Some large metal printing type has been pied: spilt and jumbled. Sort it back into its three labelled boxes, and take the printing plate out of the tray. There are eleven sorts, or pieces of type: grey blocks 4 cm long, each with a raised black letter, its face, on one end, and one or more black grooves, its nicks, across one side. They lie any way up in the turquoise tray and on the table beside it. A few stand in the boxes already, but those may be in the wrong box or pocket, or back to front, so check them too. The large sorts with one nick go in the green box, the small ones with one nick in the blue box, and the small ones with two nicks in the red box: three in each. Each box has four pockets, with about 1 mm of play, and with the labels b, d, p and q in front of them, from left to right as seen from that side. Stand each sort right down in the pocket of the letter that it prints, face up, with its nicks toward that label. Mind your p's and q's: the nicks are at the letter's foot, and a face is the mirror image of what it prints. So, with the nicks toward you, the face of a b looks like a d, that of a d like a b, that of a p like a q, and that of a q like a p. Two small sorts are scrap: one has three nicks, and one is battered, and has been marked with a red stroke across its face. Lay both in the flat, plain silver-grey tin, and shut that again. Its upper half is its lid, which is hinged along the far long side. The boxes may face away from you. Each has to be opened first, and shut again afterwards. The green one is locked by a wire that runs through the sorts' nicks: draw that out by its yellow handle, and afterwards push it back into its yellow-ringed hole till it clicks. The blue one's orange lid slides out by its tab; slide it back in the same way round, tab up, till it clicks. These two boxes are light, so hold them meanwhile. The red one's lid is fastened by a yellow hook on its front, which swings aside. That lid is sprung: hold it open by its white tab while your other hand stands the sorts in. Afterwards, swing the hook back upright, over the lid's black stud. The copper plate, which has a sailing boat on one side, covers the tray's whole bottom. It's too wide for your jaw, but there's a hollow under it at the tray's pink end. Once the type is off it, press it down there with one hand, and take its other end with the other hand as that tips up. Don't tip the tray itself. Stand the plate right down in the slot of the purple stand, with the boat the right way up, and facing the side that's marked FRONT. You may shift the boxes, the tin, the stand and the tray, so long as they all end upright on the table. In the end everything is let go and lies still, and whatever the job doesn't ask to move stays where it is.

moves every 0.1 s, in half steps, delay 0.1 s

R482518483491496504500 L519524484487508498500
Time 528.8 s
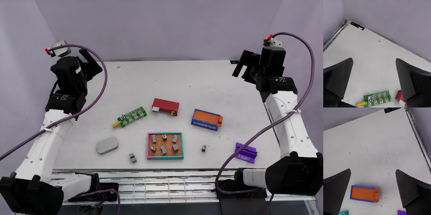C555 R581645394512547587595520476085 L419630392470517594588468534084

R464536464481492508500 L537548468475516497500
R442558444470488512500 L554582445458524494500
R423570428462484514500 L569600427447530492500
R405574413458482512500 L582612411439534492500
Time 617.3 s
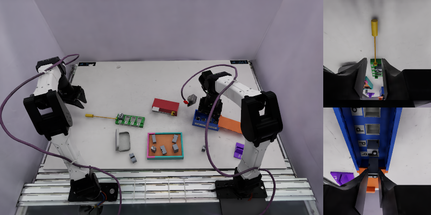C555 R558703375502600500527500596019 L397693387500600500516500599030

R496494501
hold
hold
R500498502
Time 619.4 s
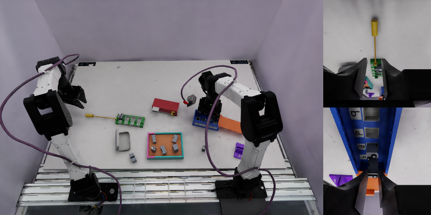C555 R558705375501600501527499596019 L397693387500600500516500599030

R503514493
R505514493
R504514491
R505512493
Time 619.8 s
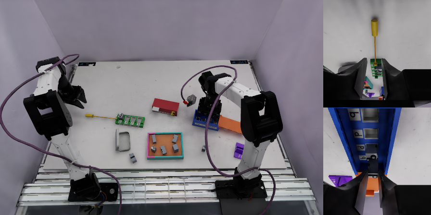C555 R558706375501600501527499596019 L397693387500600500516500599030

R503508495
R502504500
hold
hold
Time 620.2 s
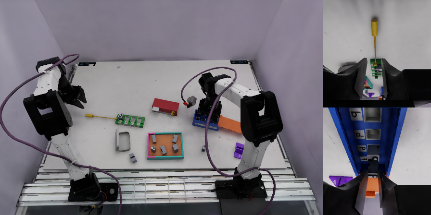C555 R558707375501600500527499596019 L397693387500600500516500599030

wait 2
R502504500
R504506497
R502510498
R500512498
R498512498
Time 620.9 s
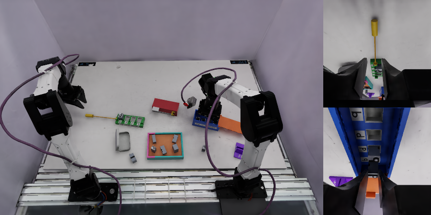C555 R558707374501600500527500596019 L397693387500600500516500599030

R495514497
R495518497
R497520496
R498524498
R500528500
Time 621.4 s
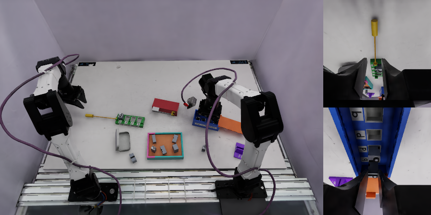C555 R558707374501600501527499596019 L397693387500600500516500599030

R500530502
R503532504
R503532506
R503532506
R501532504
R499532504
R499532504
R499532504
R499532504
R499532504
R499532504
R499532504
R500522502
R500514500
R502508498
R501500494496500499490
R501490494
R500478492
R500468500
R499460506
R498462513
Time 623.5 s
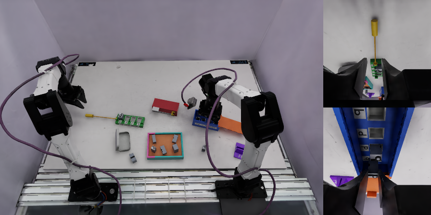C555 R559706373501600500527500596019 L397693387500600500516500599030

R498472511
R501484504
R500488502
R501488504
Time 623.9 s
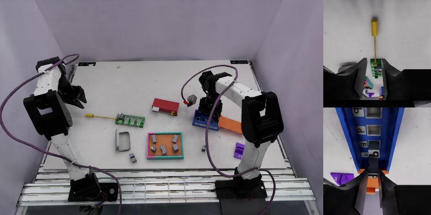C555 R558704374501600500526500596019 L397693387500600500516500599030

R499490506
R501494504
hold
hold
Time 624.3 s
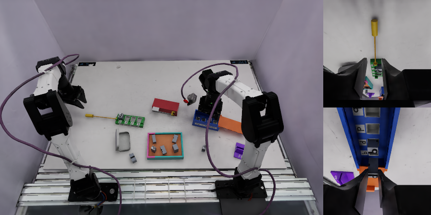C555 R558702375501600500526499596019 L397693387500600500516500599030

R502504500
R502504500
hold
hold
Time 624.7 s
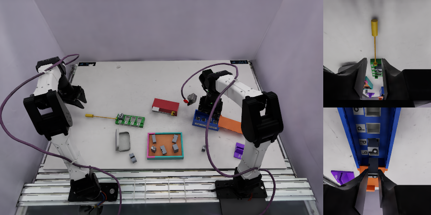C555 R558702375501600500526500596019 L397693387500600500516500599030

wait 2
R500510500
R500516500
R500518498
R500522500502500500490
R500526500
R502524498
R501524494
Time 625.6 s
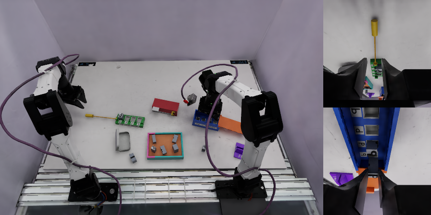C555 R558703375501600500527499596019 L397693387500600500516500599030

R502526491
R502522491
R500516492
R501512496
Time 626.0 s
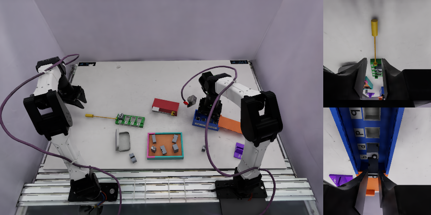C555 R558706375501600500527500596019 L397693387500600500516500599030

R501510496
R501510494
R501510494
R501510494
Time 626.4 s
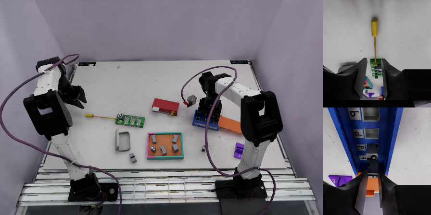C555 R558706375501600500527499596019 L397693387500600500516500599030

R501506496
hold
hold
hold
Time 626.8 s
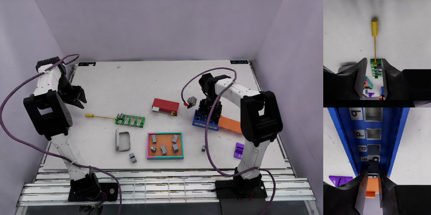C555 R559707374501600500527500596019 L397693387500600500516500599030

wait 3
R498500500
R498502500
R498504500
R498508498
R495512497
R495514495
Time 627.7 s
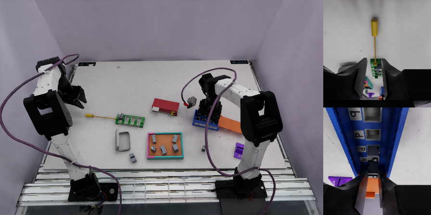C555 R559708375501600500527499596019 L397693387500600500516500599030

R497516494
R497518493
R497516496
R498516498
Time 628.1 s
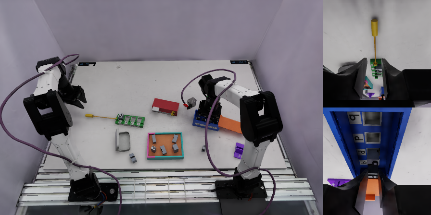C555 R558709374501600501527499596019 L397693387500600500516500599030

R500514500
R503516504
R503514504
R503512504
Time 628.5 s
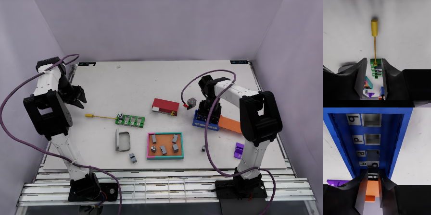C555 R558710375501600501527498596019 L397693387500600500516500599030

R500510502
R498508502
R498508502
R500508502
R500506502
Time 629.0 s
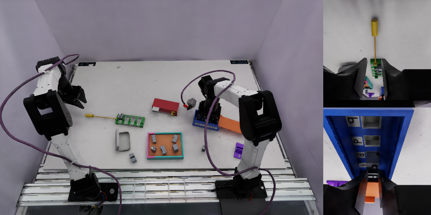C555 R558711375501600501527499596019 L397693387500600500516500599030

R500504502
R498504502
R498504502
R498504502498500500514
R500504502498500500509
R500504502498500500509
hold
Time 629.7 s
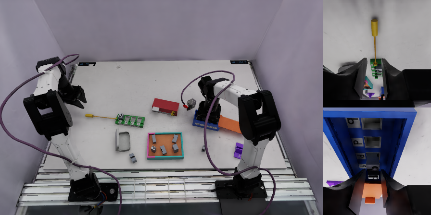C555 R559712374502600499527500596028 L397693387500600500516500599030

R497494505
R497492505
R498492502
R500492502
R500482502
R500474502
R500468500
R500466500500500500500
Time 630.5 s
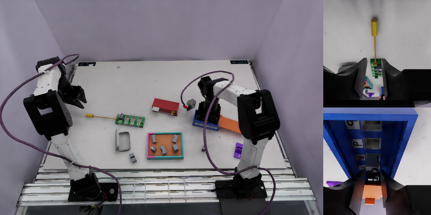C555 R558712375502600499527500596028 L397693387500600501516500599030

R501462496
R501458496
R504460489
R505462483498504498500
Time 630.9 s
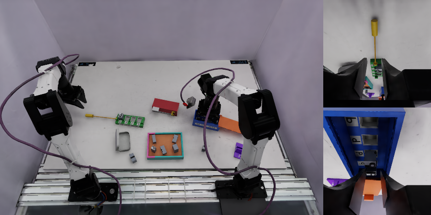C555 R558709376502600499527500596028 L397693387500600501516500599030

R503452483500518500500
R498438488502532502500
R493444495505568503500
R493458495504600501500
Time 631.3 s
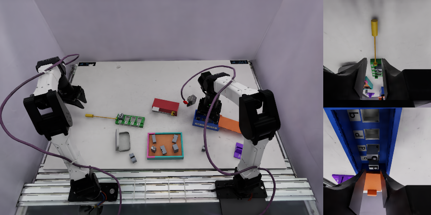C555 R558705375502600498533501594028 L397693387500600501516500599030

R493472493505632503500
R492482491503652504500
R490494492499664504500
R489500494497670505500
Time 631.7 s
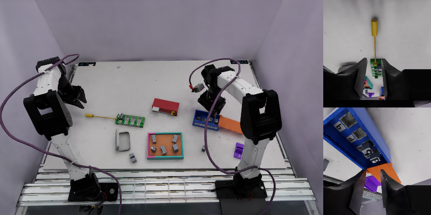C555 R557700376501600503578497563028 L397693387500600501516500599030

R489504494495674505500
R488504492497674505500
R487504498497676507500
R486504503497676507500
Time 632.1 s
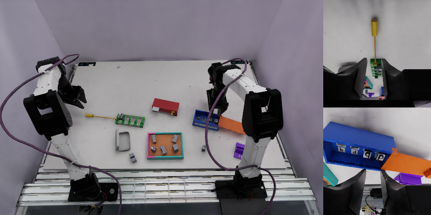C555 R557700377501600502599499489028 L397693387500600501516500599030

R490506500497676507500
R490502500499678506500
R492496500503674504500
R494490503505672503500
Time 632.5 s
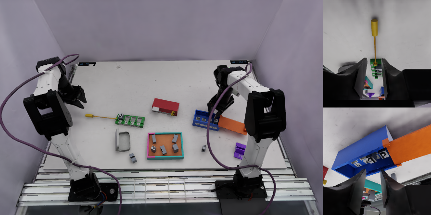C555 R556702376501600498561498421028 L397693387500600501516500599030

R495490505507654505500
R496496503507636505500
R497510496503598504500
R498520492500568502500
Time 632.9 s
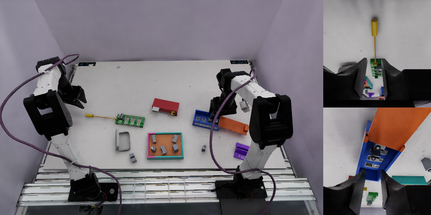C555 R556702377500600500498500400028 L397693387500600501516500599030

R498518492498540502500
R498512490498524502500
R498504492500514502500
R498502490500508500500
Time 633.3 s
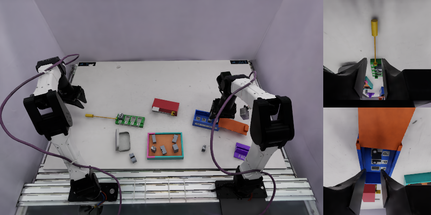C555 R556704377500600500477500403028 L397693387500600501516500599030

R497502486
R499502486
R499500486
R498496492
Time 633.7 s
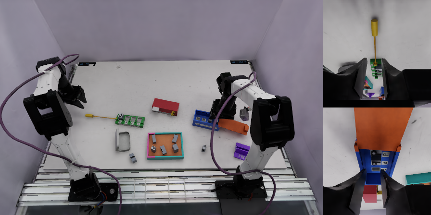C555 R556705376500600499474499403028 L397693387500600501516500599030

R497496496
hold
hold
R497502496
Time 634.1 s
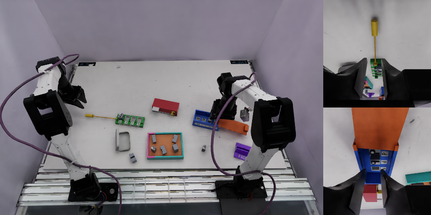C555 R556704376500600500473500404028 L397693387500600501516500599030

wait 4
R501510504502498502500
R502520508
R503530506
R503536506
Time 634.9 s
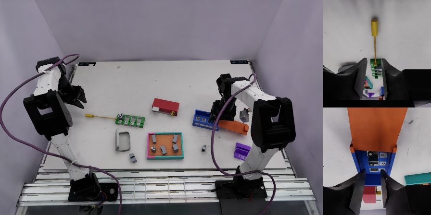C555 R556705375500600500473500404028 L397693387500600501516500599030

R504540501
R504540499498498500500
R503528504
R502518508
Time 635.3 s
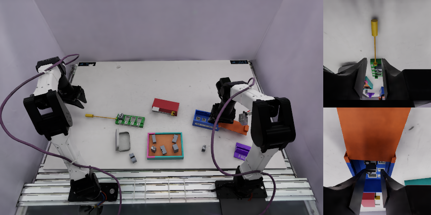C555 R556709374500600501473501404028 L397693387500600501516500599030

R503516506
R503516504
R504516501
R504516501
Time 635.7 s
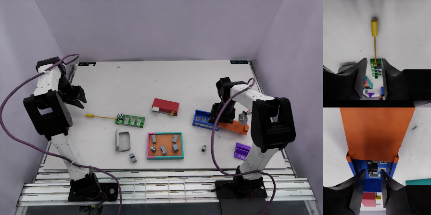C555 R556709375500600502474502404028 L397693387500600501516500599030

R502514502496500501472
R502508502498500500472
R500502502500500500482
R500502500500500500482
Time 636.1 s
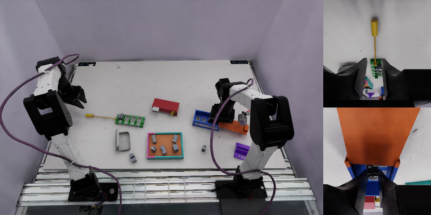C555 R556711375500600500475500403019 L397693387500600501516500599030

R500502500500500500482
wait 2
R498492502
R499482506502500500490
R500482500500500500490
R501482496498500500490
R501474496
R501466494496500501490
R500454500498500500490
R499444504502500500490
R501452504
R500462502
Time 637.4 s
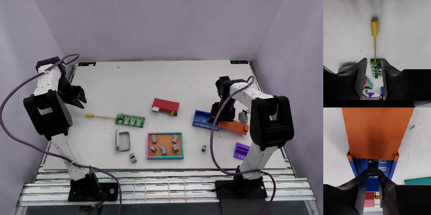C555 R556708375500600498475499403019 L397693387500600501516500599030

R500468502
R501470504
R501470506
R501470506
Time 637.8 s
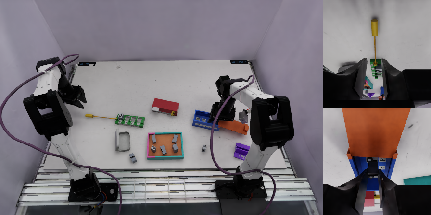C555 R556708375500600498475498403019 L397693387500600501516500599030

R501470506
R501476504
R500484502
R502494500
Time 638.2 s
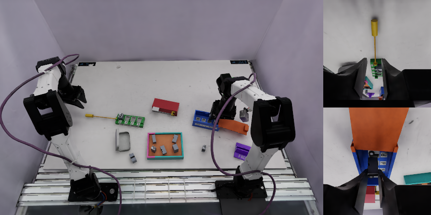C555 R556704375500600500475500403019 L397693387500600501516500599030

hold
R500504500
R500504502
R500504502
R500504502
R500504502
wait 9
R501486484494494499490
R502470471488488500490
R500442480492464500490
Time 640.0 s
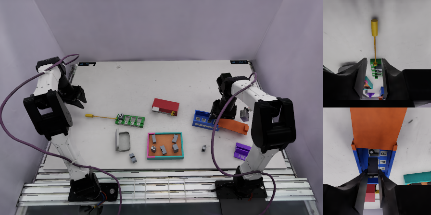C555 R556703375500600500475500403019 L397693387500600501516500599030

R497418493498440500490
R487426498500404502490
R482448491500376500490
R486484482493356495490
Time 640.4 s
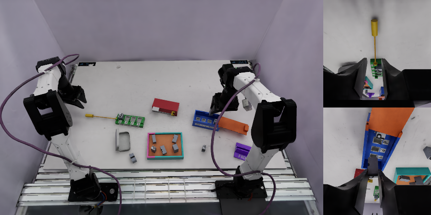C555 R555692377500600504501504400019 L397693387500600501516500599030

R490504480491346494490
R489508484491340494490
R488504490495336495490
R487502494495334497490
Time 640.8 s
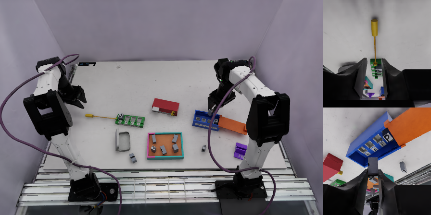C555 R553692377500600502563501423019 L397693387500600501516499599030

R485502497497334496490
R486504501497332496490
R486504503497334496490
R485502505497332496490
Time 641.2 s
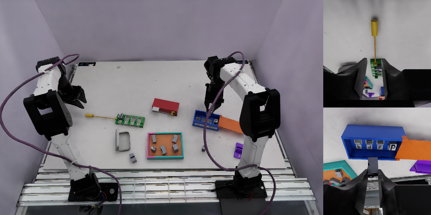C555 R550692378500600502599500487019 L397693387500600501516499599030

R483502507497334496490
R480502510499336496490
R478502512502338498490
R474514515504356497490
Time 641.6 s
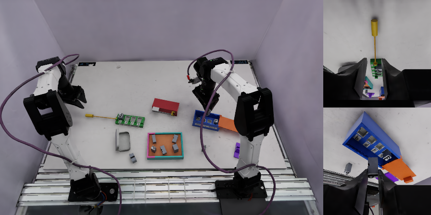C555 R547693378500600502581499559019 L397693387500600501516499599030

R474528515502374500490
R481554508500410500490
R488572500496438499490
R493566495496464501490
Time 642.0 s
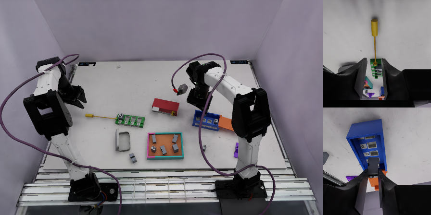C555 R545697379501600501538498592019 L397693387500600501516499599030

R493554495498478500490
R489536498500486502490
R489524498500490502490
R489516498498492502490
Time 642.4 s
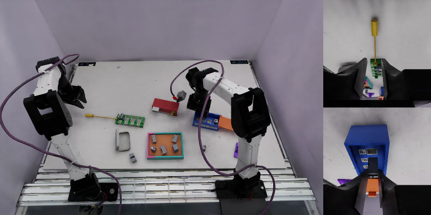C555 R546703379501600501529499596019 L397693387500600501516499599030

R491514496498494502490
R492514491496494503490
R492514491
R493510493
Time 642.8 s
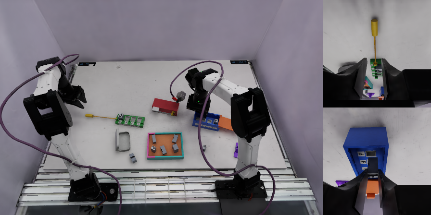C555 R545704379501600501527498596019 L397693387500600501516499599030

R493504497
R496504499
R497502496
hold
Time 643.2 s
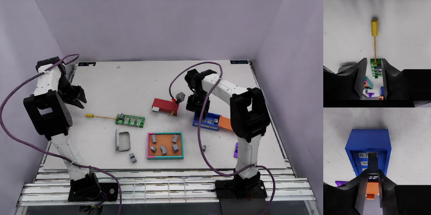C555 R545705379501600501526499597019 L397693387500600501516499599030

hold
hold
hold
hold
